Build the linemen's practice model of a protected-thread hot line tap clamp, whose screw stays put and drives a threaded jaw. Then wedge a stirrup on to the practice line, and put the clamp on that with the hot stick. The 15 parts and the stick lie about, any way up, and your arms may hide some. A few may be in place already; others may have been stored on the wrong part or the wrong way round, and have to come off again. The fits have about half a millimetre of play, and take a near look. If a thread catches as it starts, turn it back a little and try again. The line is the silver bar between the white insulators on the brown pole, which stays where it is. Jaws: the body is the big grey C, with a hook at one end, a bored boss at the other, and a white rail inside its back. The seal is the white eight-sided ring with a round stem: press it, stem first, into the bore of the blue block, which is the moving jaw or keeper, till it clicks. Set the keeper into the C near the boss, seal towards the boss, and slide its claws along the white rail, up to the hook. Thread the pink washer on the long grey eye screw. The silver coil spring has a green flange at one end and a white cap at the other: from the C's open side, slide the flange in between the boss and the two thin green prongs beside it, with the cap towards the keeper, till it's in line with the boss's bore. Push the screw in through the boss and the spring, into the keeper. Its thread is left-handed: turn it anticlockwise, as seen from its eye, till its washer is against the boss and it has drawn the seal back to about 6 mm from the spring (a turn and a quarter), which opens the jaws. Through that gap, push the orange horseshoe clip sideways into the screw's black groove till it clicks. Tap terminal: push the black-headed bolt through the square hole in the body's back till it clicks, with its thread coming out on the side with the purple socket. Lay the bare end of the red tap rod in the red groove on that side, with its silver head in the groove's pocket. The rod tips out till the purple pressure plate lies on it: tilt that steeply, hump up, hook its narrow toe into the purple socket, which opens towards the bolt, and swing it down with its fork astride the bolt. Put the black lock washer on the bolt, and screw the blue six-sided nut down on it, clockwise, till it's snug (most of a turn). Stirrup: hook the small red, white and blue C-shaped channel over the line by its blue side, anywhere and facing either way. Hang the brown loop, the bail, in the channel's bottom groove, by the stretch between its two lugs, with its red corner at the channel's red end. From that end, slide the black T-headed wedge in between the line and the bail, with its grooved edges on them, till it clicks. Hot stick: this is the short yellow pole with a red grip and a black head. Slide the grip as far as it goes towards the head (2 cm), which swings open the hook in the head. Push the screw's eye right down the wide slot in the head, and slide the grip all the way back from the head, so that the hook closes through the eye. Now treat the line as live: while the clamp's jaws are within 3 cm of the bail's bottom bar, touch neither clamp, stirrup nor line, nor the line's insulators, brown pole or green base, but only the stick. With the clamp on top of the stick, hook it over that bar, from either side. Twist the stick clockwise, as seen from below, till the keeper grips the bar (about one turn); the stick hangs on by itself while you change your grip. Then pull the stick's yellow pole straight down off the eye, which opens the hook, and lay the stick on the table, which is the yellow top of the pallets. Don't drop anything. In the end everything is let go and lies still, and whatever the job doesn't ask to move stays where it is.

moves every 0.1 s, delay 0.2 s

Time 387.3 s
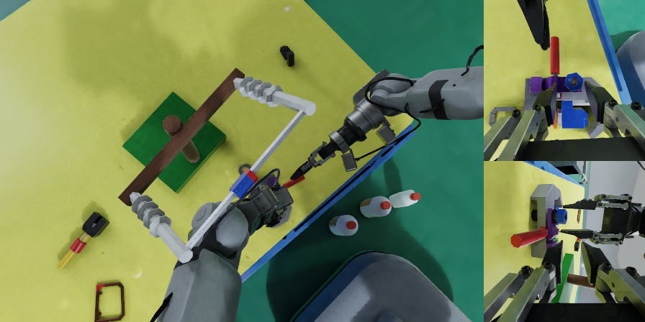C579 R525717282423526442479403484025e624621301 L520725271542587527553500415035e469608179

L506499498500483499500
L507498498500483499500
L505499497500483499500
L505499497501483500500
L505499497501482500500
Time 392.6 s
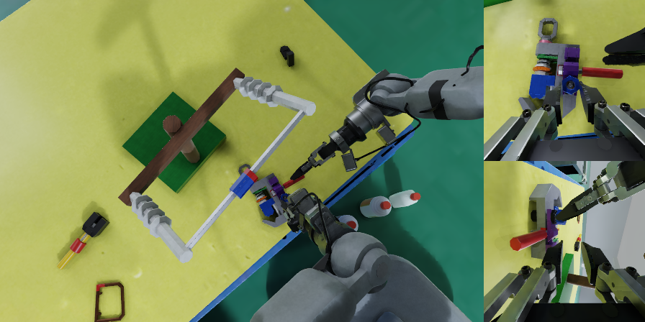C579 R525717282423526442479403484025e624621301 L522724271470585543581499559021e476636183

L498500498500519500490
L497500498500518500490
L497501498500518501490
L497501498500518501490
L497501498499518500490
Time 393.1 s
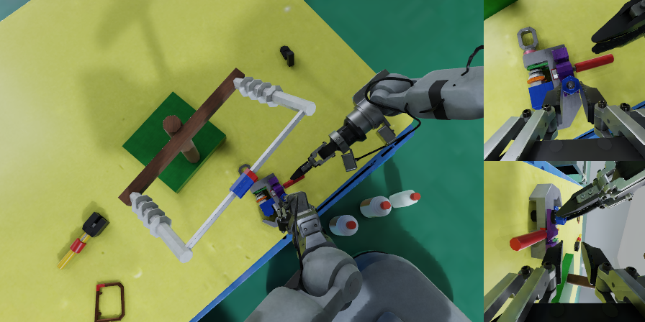C579 R525717282423526442479403484025e624621301 L522724271487585550596499527021e470628174

L497501498499518500490
L496501499500518501490e494488487
L496501499500518501490e495487490
L496501499500518500490
L495501499499518501490
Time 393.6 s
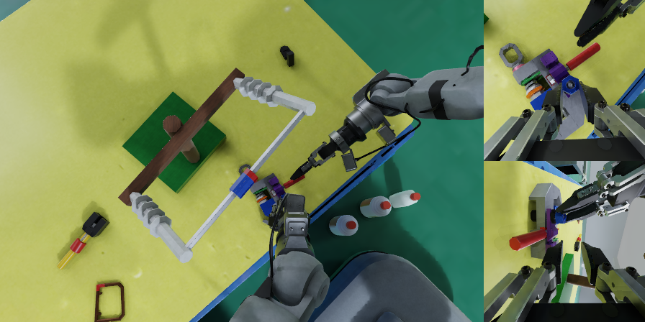C579 R525717282423526442479403484025e624621301 L522724271505585552600500491021e466620168

L495501499499518501490
L495501500500518501490
L494501500500517501490e502479510
L495501501500518501490e503480513
L494501500500518501490
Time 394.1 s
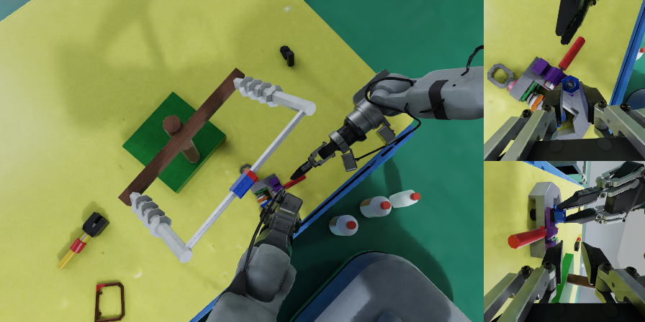C579 R525717282423526442479403484025e624621301 L522724270523585547591499458021e465613167

L494501501499518501490
L494501501499518501490
L494501502500518501490
L495501502500518501490
L495501502500518501490
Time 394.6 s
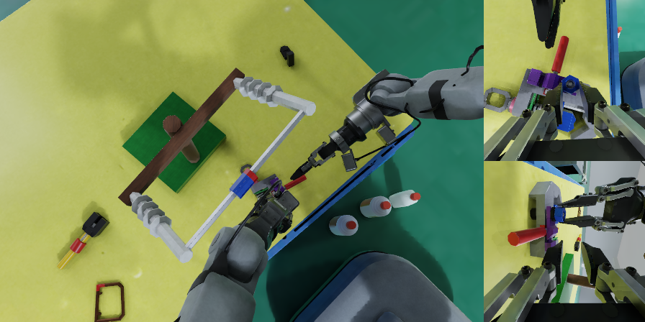C579 R525717282423526442479403484025e624621301 L522724270538585536570499429021e467606175

L495501502500517501490e506503515
L495502502500517501490e507506515
L497501504500510500490
L496501504
L497501502
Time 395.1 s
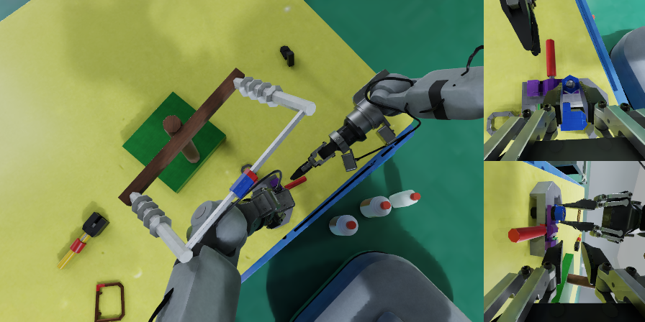C579 R525717282423526442479403484025e624621301 L521725270547586522543499410021e471605182

L498501501
L498501501
L498501501
L498501501
L498501501
L498501501
L498501501
L498501501
L498501500
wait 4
L498501500500499500516
L498501500500499500516
L499500500500500500513
L502499499
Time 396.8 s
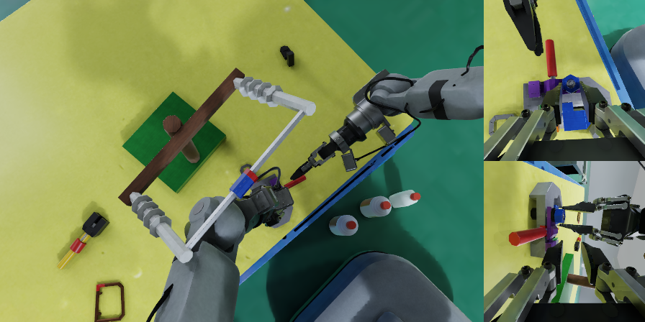C579 R525717282423526442479403484025e624621301 L521725270547586522543500410027e471606183

L502499499
L502499500
L502499500
L502499499
L502499499
L502499500
L502499500
L502499499
L502499499
L502499499
L502499500
L502499500
L502499499
L502499499
L502499500
L502499500
L502498499501494500500
L502498499502487500500
L503498498502485500500
L505497498502485500500
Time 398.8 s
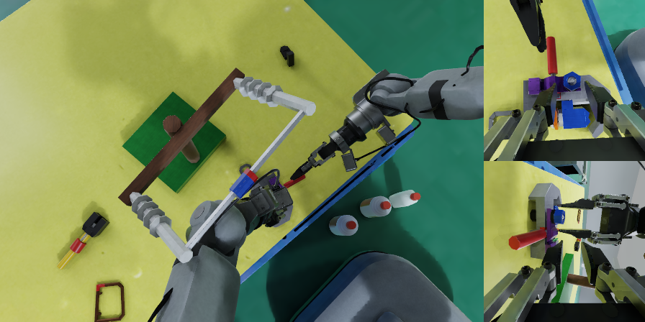C579 R525717282423526442479403484025e624621301 L520725271544586526549501413035e470606181

L507497498501485500500
L508497498501486500500
L510497498502487499500e494512483
L510497498502486499500e495514483
L510497498501484498500
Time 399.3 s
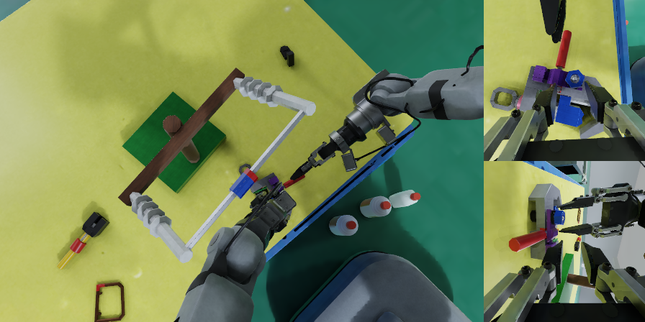C579 R525717282423526442479403484025e624621301 L519725271532586540572505431035e466608172

L510497498501483498500
L508497498501483498500
L509498498501483498500
L509497499501483498500
L509498499501483498500e502509503
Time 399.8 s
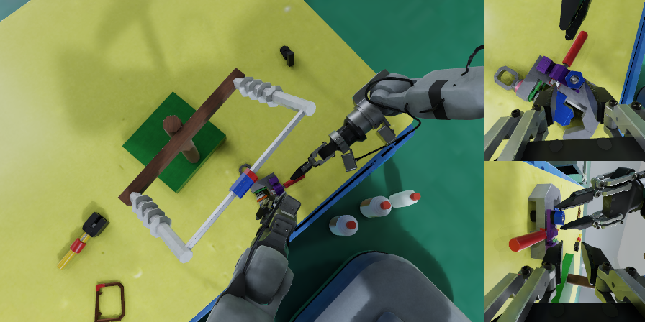C579 R525717282423526442479403484025e624621301 L519725271517585550591507458035e465615165

L508497499501483498500e503508507
L507498499501483499500
L508499499501483499500
L508498501502483498500
L508498501502482498500
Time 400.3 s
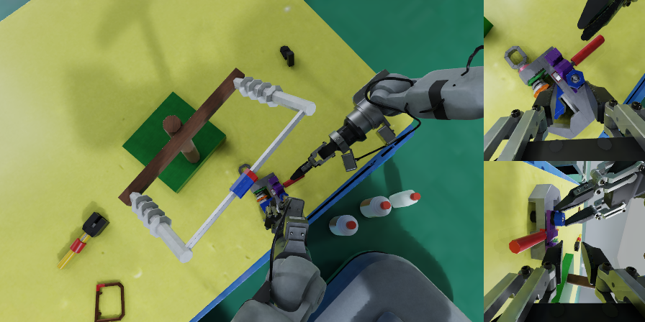C579 R525717282423526442479403484025e624621301 L519725270499584554599507492035e466623166

L507498501501482499500
L507498501501483498500
L507498502502482498500e512526511
L506498501502482499500e514527513
L507499501501482498500
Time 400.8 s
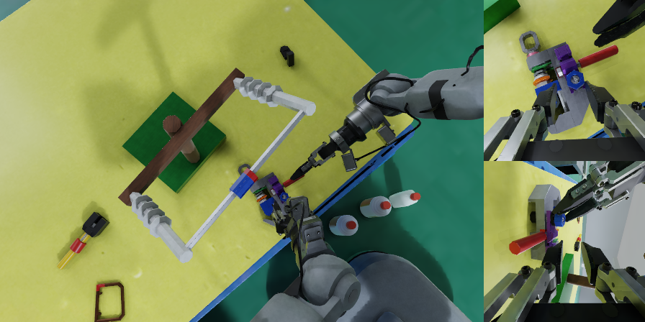C579 R525717282423526442479403484025e624621301 L520725270480583553596506526035e471633172

L506500502501482498500
L506499503502482498500
L505500502501482498500
L504500502501482499500
L504500502502482499500e516498529
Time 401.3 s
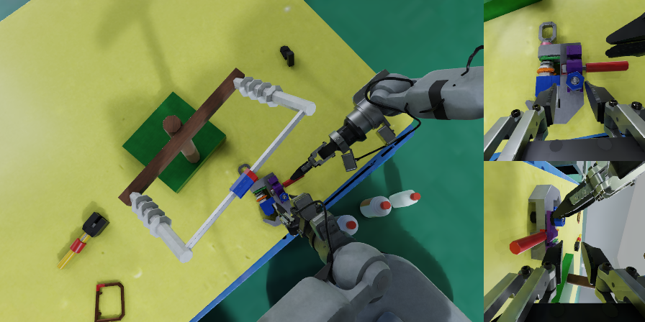C579 R525717282423526442479403484025e624621301 L521725270464582545582505557035e478643181

L505500502502482499500e513463548
L500498503500490501500
L494494506
L497500500
hold
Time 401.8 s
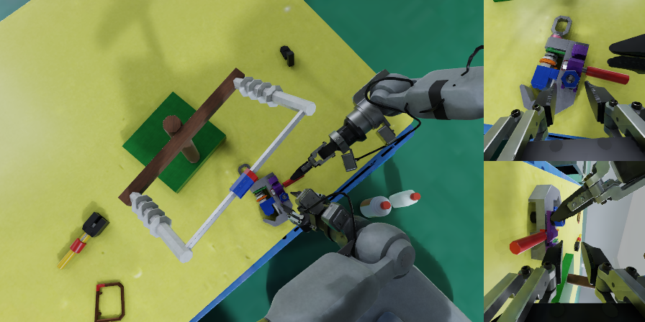C579 R525717282423526442479403484025e624621301 L522725270454582535564503577035e485638196

hold
L501499503501498500500
L500499505501495500500
L500499504500496500500
L499498503e502492506
hold
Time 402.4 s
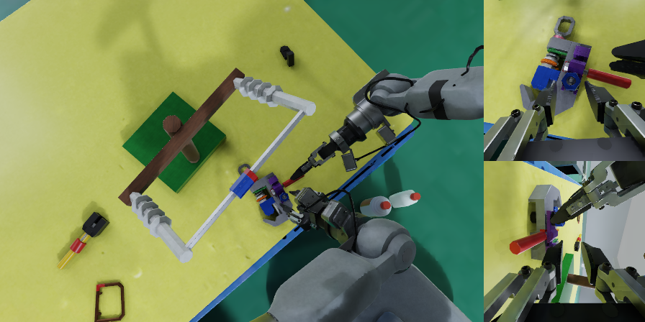C579 R525717282423526442479403484025e624621301 L522725271453582533561503580035e486636198

hold
L501500501500500500465
L501500501500500499465
L500500500501500499477
L500499500501500500479
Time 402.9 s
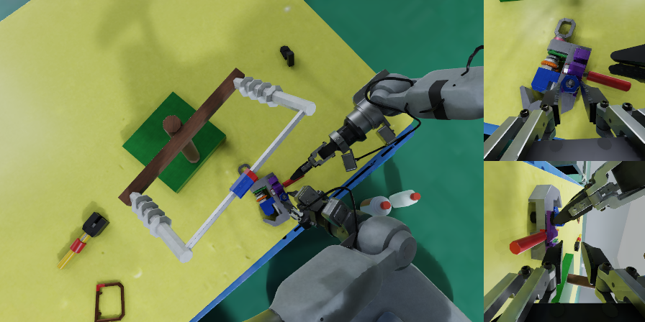C579 R525717282423526442479403484025e624621301 L522725272452581533560503580023e487635199

L501499500500500500479
L501500500500500500479
hold
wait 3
L500500500500508500490
L500500500500516500490
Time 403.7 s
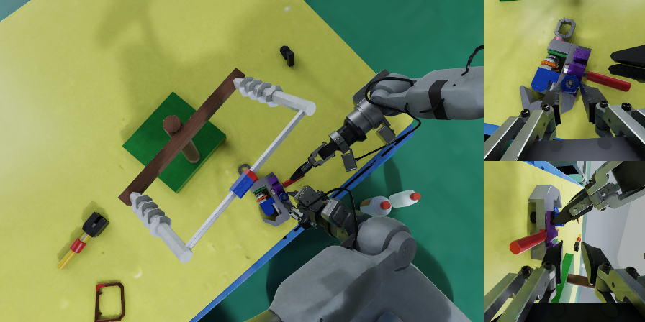C579 R525717282423526442479403484025e624621301 L521725272452581533560503580023e486634198

L499500498500518500490
L499500498500518500490e483482486
L499500498499518500490e484481485
L499500498499518501490
L499500498500518501490
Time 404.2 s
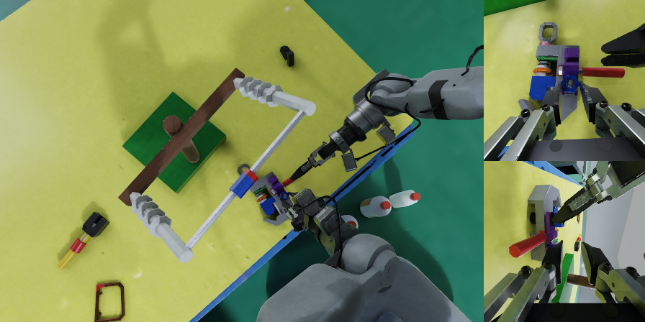C579 R525717282423526442479403484025e624621301 L522725272464581545580502560023e479629192

L499500498500518500490
L498500497499517500490
L498500497499517500490e487489478
L498500498500518500490e488490477
L498501498500517500490
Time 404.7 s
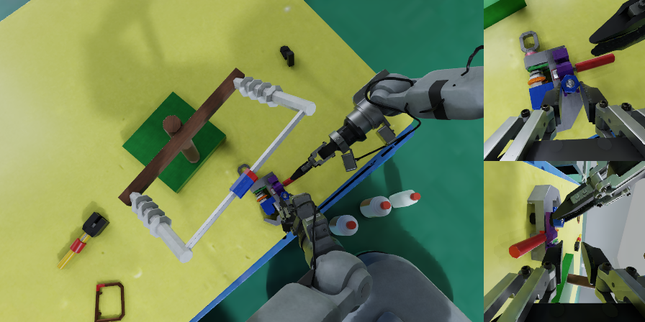C579 R525717282423526442479403484025e624621301 L522725272480582554595503531023e472621183

L498500498500517501490
L498500498499518501490
L497501498499517500490
L496500499500517500490e494490486
L496500499500517500490e495491488
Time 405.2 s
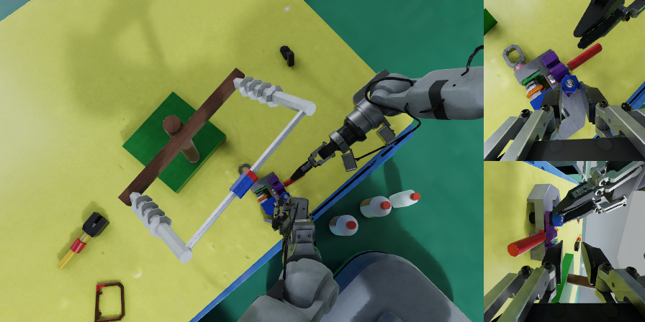C579 R525717282423526442479403484025e624621301 L522725272499582558600503497022e468614175

L496501500499517500490
L496501500499517501490
L496501500500517501490
L496501500500517501490
L496501500500517500490e500495500
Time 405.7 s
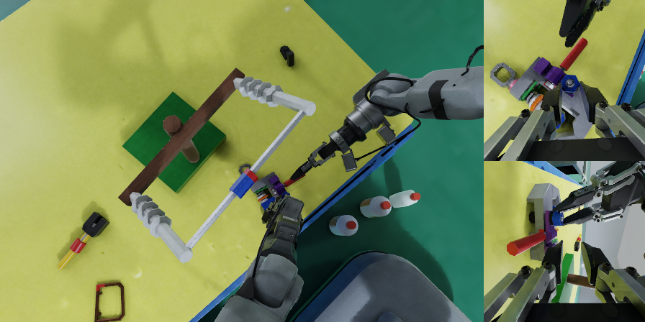C579 R525717282423526442479403484025e624621301 L522725272518582555593503465022e466608171

L496501500500517500490e501497502
L496501500499516500490
L496501501499517501490
L496501501500517501490
L496501501500509501490
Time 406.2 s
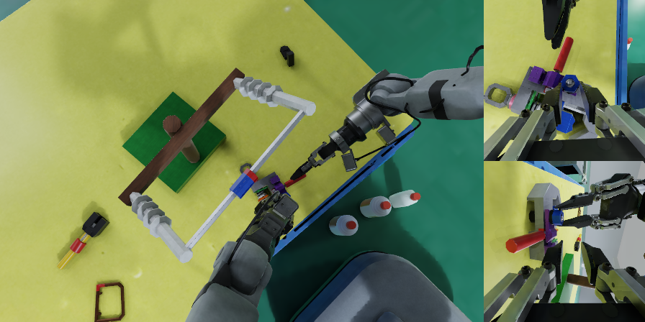C579 R525717282423526442479403484025e624621301 L522725271535582546577503436022e467605173

L497501501
L498501500
L498501500
L498501500
L498501500
L498501500
L498501500e499504497
L498501500e499504497
hold
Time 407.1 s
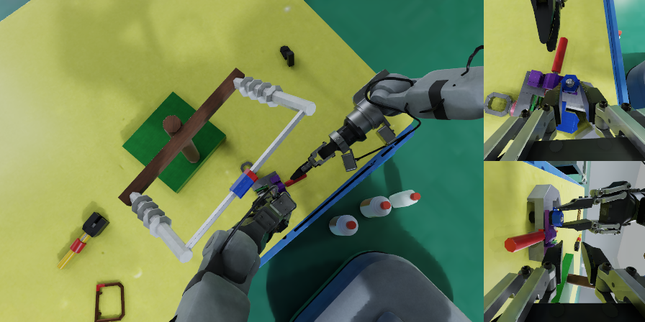C579 R525717282423526442479403484025e624621301 L522725271540582541569503427022e468604176

hold
hold
L499501500500500500515
L499501500500500500515
L499500500500500500512
L502499499
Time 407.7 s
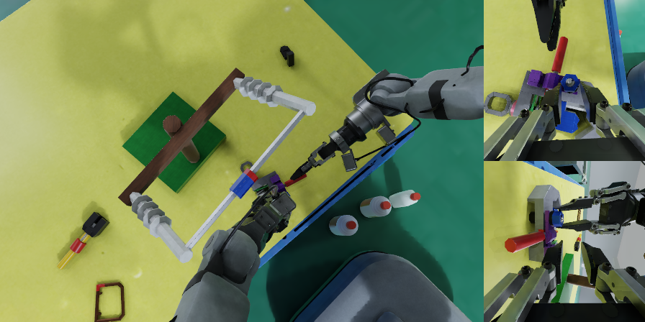C579 R525717282423526442479403484025e624621301 L521726272540582541569503428028e468604176

L503499499
L503498499
L503498499
L503499500
L503499500
L502499500
L502499500
L502499500
L502499500
L502499500
L502499500
L502499500
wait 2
L501499500500494499500
L501499500500488500500
L503500499500486500500
L506499499501487499500
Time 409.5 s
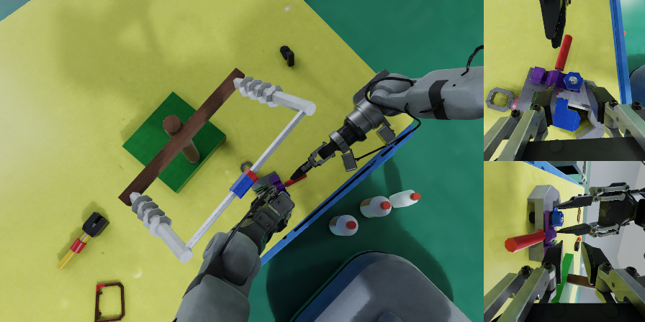C579 R525717282423526442479403484025e624621301 L520726272537582544573504432036e467605174

L505499498501487499500
L504499498500486499500
L505499499500487499500
L505499499500487499500e498517490
L504500499500486500500e498519491
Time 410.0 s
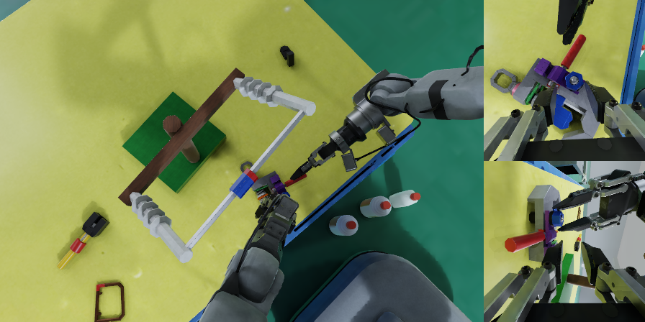C579 R525717282423526442479403484025e624621301 L521726272524581553589504454036e466609170

L505499500501486499500
L506499500501487499500
L504499500501487499500
L505499500500487499500
L505499500500487499500
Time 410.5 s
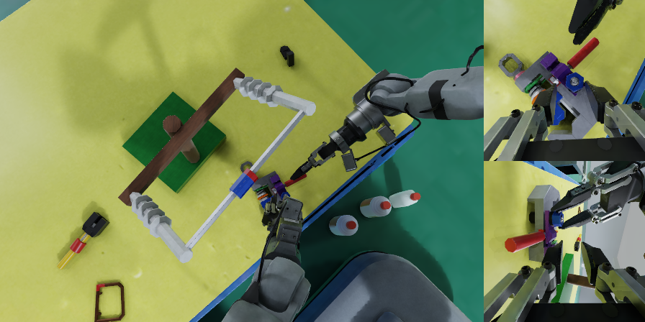C579 R525717282423526442479403484025e624621301 L521726272509581558598505479036e465617167

L506498501501487499500
L505499500501486500500e505522504
L505500500500485499500e507525505
L506500501500484498500
L504499502501483499500
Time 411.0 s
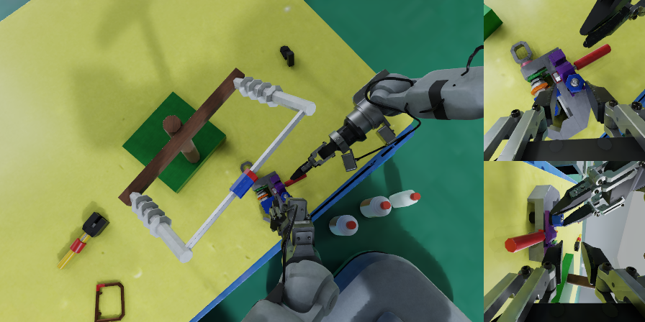C579 R525717282423526442479403484025e624621301 L521726272493581559600505505036e467625170

L505500501501483499500
L505501500501484499500
L504500501501483499500
L502500500500483499500
L502500501500483499500
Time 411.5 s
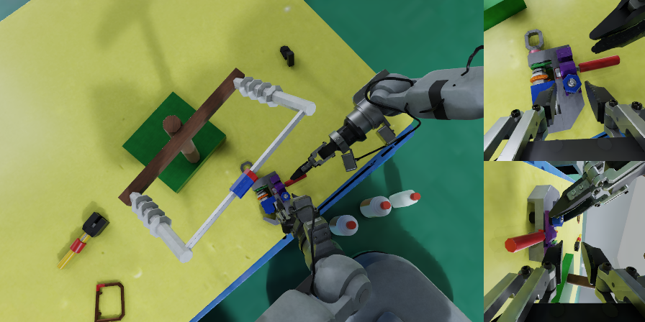C579 R525717282423526442479403484025e624621301 L522726272476580555593503536036e473635176

L501501502500490500500e511515508
L502501502
hold
hold
hold
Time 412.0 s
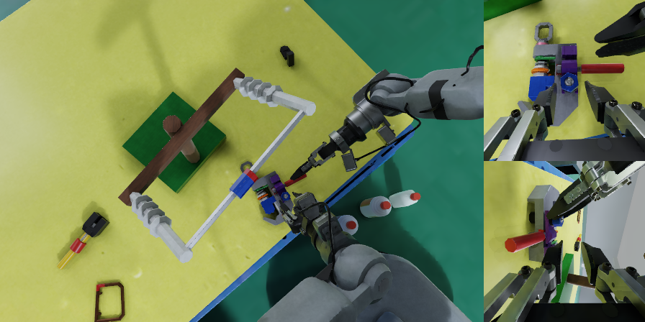C579 R525717282423526442479403484025e624621301 L523726272467580550585503552036e478642181

hold
L498499500501499499500
L498499501502498499500
hold
hold
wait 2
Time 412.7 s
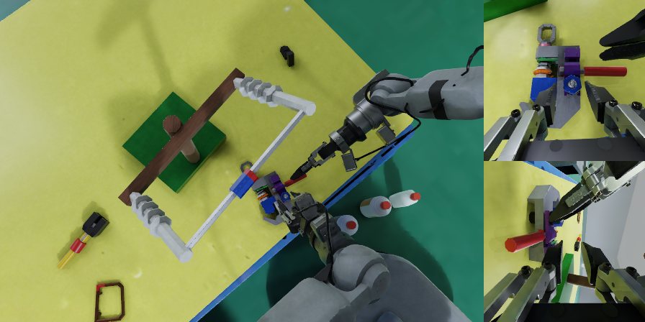C579 R525717282423526442479403484025e624621301 L522726272466580550584501554036e478643180

hold
L501499500500500500465
L500499500500500500465
L500500500500500500477
L500500500501500500479
L500500500501500500479
L500500499500500500479
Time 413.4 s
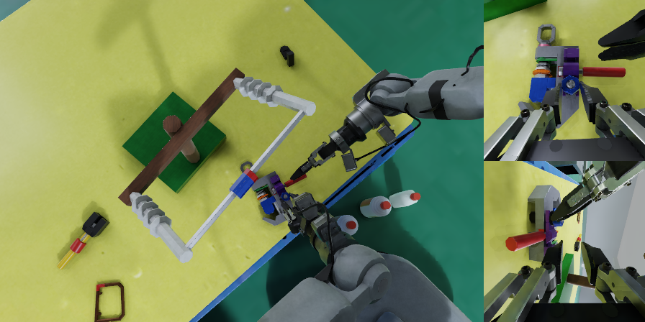C579 R525717282423526442479403484025e624621301 L522725272466580550584501554023e478643180

hold
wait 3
L500500500500507500490
L500500500500514500490
L498500500500516500490
L498500499500516500490
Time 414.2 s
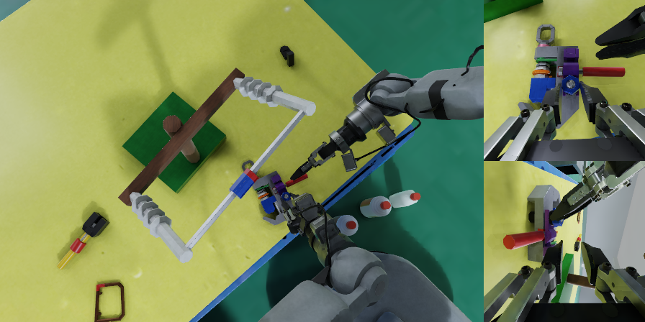C579 R525717282423526442479403484025e624621301 L522725272470579553588501548023e476641178

L498501499500517501490
L498501499500517501490
L497501499500516501490
L496501499500516501490
L496502499500516500490e493489484
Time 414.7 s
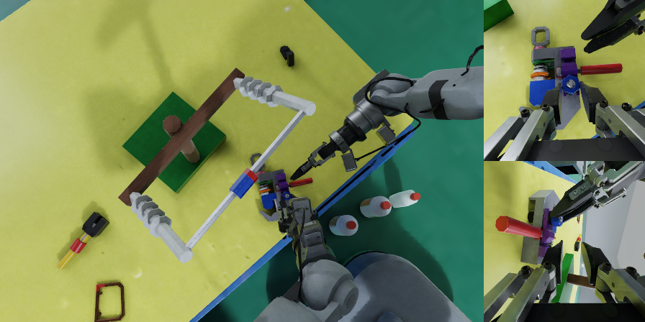C579 R525717282423526442479403484025e624621301 L523725272488579560598500519023e469633169

L495502500500515501490e494490485
L494502500499508501490
L495502500
L496502499
L496502499
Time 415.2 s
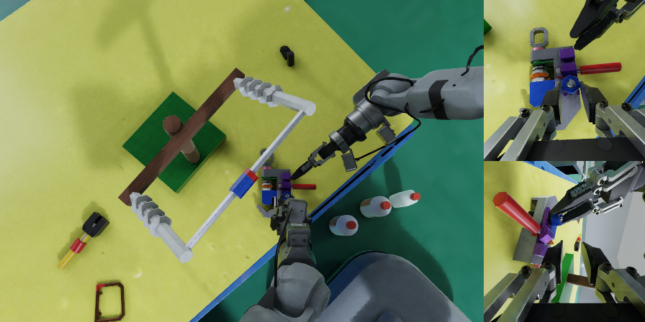C579 R525717282423526442479403484025e624621301 L523725272502579561600500496023e466627163

L496502499
L497502499
L497502499
L497502500
L497502500
L497502499
L497502499
L497502499
L497502499
L497502499500499500514
L497501500500499500512
L498501500500500500510
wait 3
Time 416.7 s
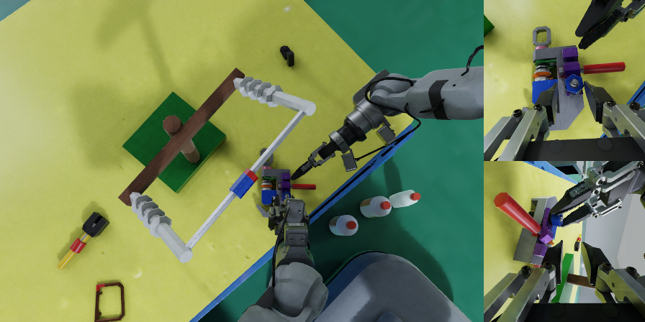C579 R525717282423526442479403484025e625620301 L522726272502579561600501496033e466627163

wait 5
R500500507498507496508 L498489490
R500500515497513493508 L496478480
R502497514497513494513e510481502 L486480477500499500500
R502497510497512495509e504481502 L479488478499499500500
R503500507498510494506 L473493478
R503500508497510495509 L471495480499499500505e498494465
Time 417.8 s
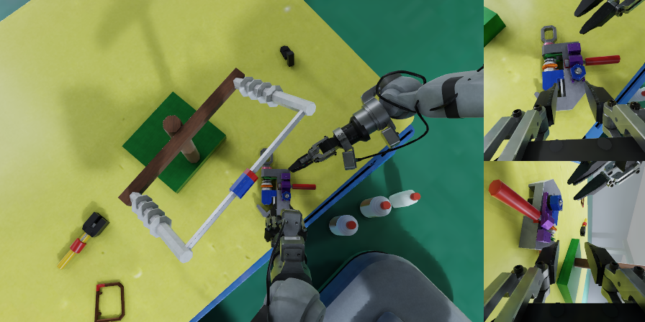C579 R524717288416531455470405492036e629616301 L518720265502579561600500496034e464622154

R502499510496511497508 L469499480499498500505e500497465
R502500510496511497505 L470498483
R502500510496511497500e506491500 L470499483499498500500
R502498510496512497500e505490500 L468500482
R503500509496511496500 L467500482499498500500
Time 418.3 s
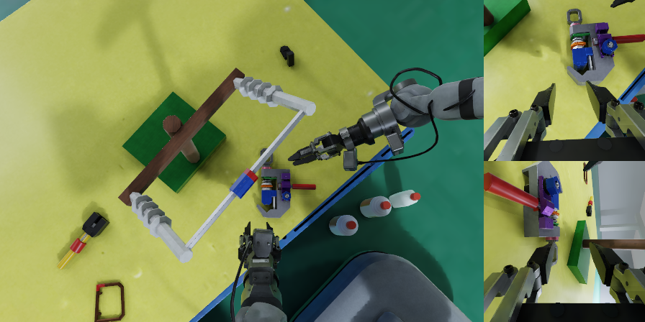C579 R524717293411535471462408505046e633611301 L503719254501580559600500498038e463618137

R502499509495511498500 L466501481
R502499511495512499500 L466500482499498501500
R502500510495512498500 L466501481
R501499509494511499500 L467500482499498500500
R500497510494511500500 L465501481498498500500
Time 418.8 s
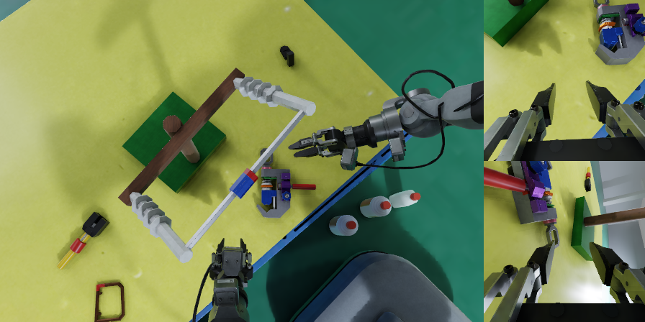C579 R525717300408538488461411521046e637609301 L487719245500581558600500500038e465614124

R501499511495512499500 L465500482
R501500509494511499500 L465500481499498501500
R501499508493511500500 L465501481499497500500
R501499511494512500500 L466501481499497500500
R502500509493511500500e501500500 L465501481
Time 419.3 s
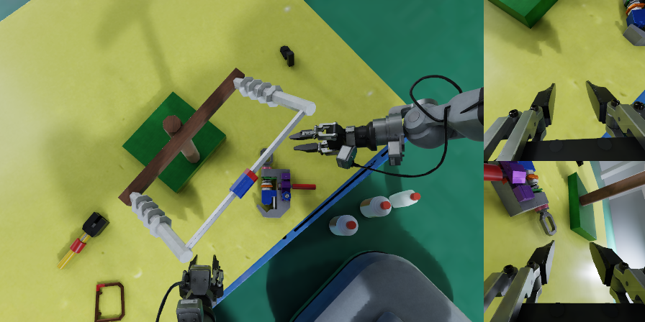C579 R525717306408539504466414538046e641609301 L471719235499583556600500502038e468611114

R501499509493511501500e499500500 L466500481498498501500
R501500510494511501500 L465500482
R501500509493510501500 L466500482499498500500
R501499509493510501500 L465501481
R501499511493511501500 L465500481499498501500
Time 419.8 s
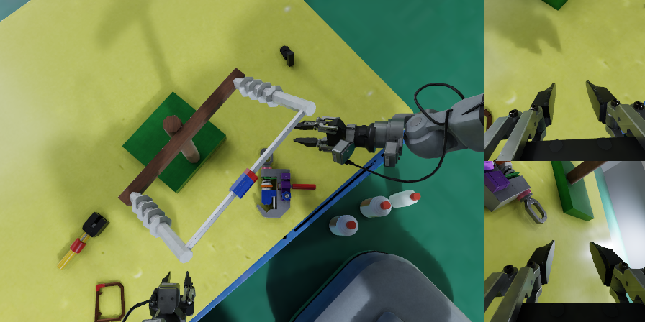C579 R526717312410539518476420554046e642609300 L456720226498584554600500504038e470609108

R501500509492511502500 L465500481e504503491
R501500510492511502500 L466500481499498500500e504504493
R502500511493510501500e497499501 L464499482499497500500
R501498511493510502500e496498501 L464499483
R500499510493510502500 L464499482500498501500
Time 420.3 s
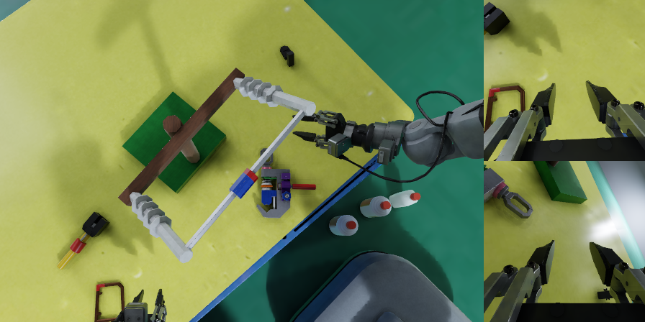C579 R527717318414541531490428568046e643611300 L440720216497585552600500506038e472609104

R500500509492510502500 L464499482499497501500
R499499510491511502500 L465507486
R500499513491512503500 L466514490
R501499509493509502500 L476515492
R502500511492510502500e495496501 L487509494
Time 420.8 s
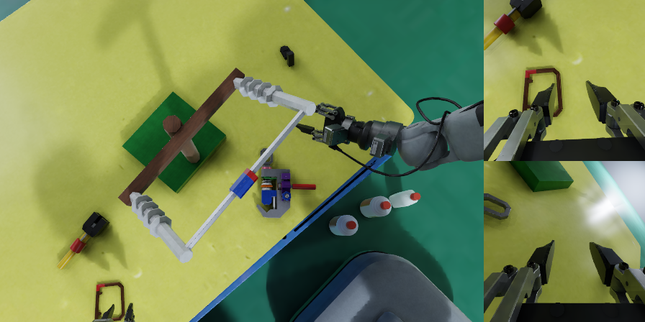C579 R527717324420543541508439579046e642611300 L423721209495586551600500509038e471610105

R502499515489513503500e494496501 L497503499
R500498515489513503500
R499498515489513503500
R499498516489513503500
R501498516489514503500
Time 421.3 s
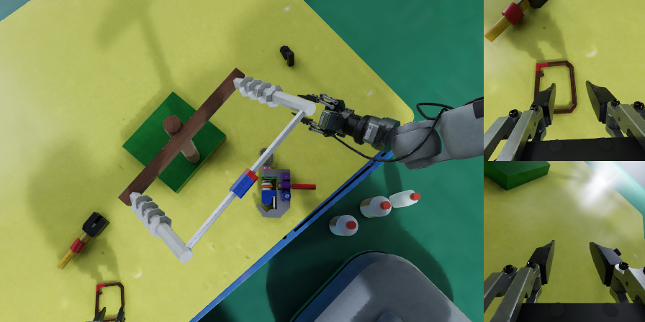C579 R528717331428548550529455584046e641611300 L418724207494586551600501509038e470611108

R501498518490514503500
R501498518490513502500e494496501
R501499518489513502500e493494501
R499497518490513502500
R500497519491513502500
